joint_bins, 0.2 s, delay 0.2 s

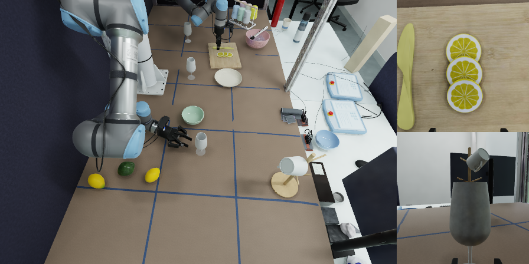R joints -5 -98 107 -139 25 177, 335 -535 61, 93 -35 -12, -35 -94 0, 44. L joints -45 -110 -100 -97 -120 -58, 487 336 94, 0 0 -100, 5 -100 0, 74. Camera 418 -1122 1004, -3 57 -82, 100 6 1

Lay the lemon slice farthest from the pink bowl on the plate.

128 128 128 128 128 128 128 129 127 135 122 129 127 214
